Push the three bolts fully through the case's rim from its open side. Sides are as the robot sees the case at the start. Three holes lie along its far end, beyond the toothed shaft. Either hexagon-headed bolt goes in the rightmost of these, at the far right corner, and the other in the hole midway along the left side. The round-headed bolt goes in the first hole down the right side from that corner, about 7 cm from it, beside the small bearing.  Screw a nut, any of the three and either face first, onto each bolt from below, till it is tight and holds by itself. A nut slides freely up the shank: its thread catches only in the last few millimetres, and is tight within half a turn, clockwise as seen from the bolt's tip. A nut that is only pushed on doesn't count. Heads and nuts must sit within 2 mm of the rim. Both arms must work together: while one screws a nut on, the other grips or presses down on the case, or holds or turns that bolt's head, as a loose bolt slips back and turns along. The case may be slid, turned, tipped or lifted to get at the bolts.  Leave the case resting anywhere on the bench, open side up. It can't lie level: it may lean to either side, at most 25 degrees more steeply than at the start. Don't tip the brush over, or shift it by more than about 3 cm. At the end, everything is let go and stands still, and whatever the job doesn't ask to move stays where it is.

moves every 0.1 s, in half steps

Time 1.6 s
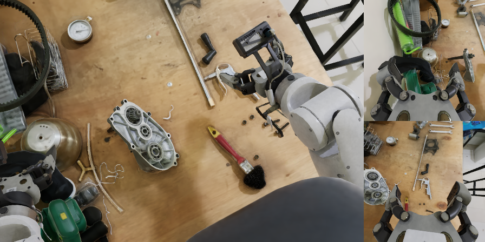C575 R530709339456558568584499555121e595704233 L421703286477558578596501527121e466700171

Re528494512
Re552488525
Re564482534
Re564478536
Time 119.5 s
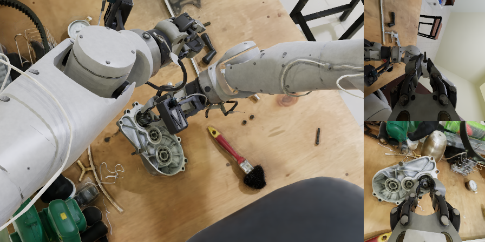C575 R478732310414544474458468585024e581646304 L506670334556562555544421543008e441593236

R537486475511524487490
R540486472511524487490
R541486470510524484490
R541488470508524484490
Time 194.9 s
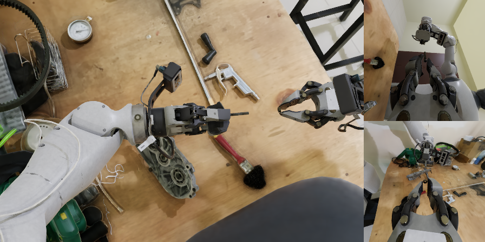C575 R545701306401506487487497599011e634631281 L521700304600498508498400508007e437651241

R474488490489508513490
R469494491494504506490
R473496492
R479498494
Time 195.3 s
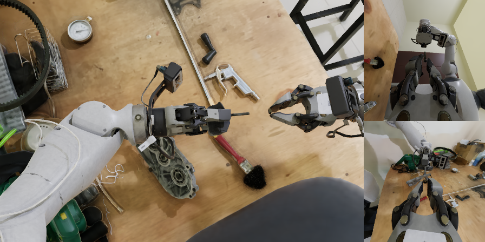C575 R540700305400501490490500600011e633632282 L522700304600498508498400508007e437651240

R482498496
R484498496
R484498498
R484498498
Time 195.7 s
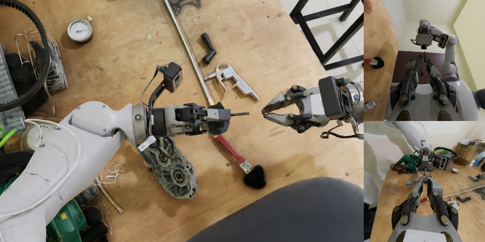C575 R537700305400501490490500600011e631632284 L522700304600498508498400508007e437651240

R484498496
R488500498
R494500498
hold
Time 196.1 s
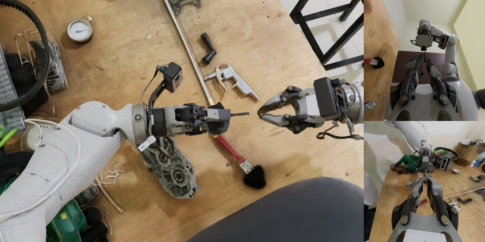C575 R535700304401501490490500599011e630632285 L522700304600498508498400508007e438651241

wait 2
Le512476515
Le530456530
L501504496e543448535
L499506497e550452533
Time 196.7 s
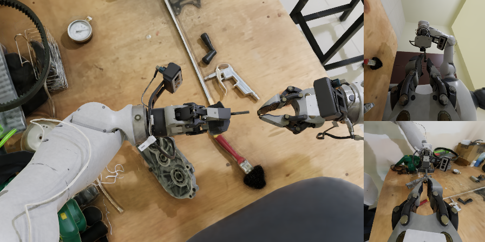C575 R535700304401501490490500599011e630632285 L522699304600496509496401509007e442646244

L499504497502502505494e560452535
L501502496506504506494e571452534
L498504495508504507494
L494504498508502507494
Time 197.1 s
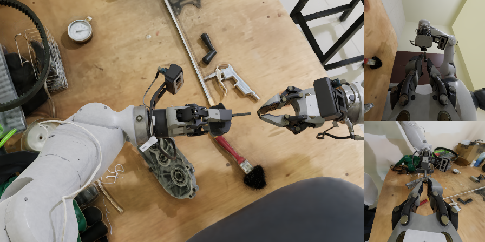C575 R535700304401501490490500600011e630632285 L522700303600497508496401510007e449641248

L495500502505500504494e535478515
Le534482512
L495504502
L494498506
